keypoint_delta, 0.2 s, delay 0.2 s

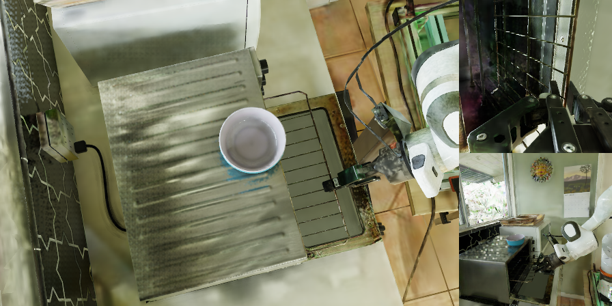R 202 1004 206, -81 55 -20, 53 84 15, 14. Camera 1153, 0 96 26, 100 0 0

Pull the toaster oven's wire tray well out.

R514501503506508503490484498
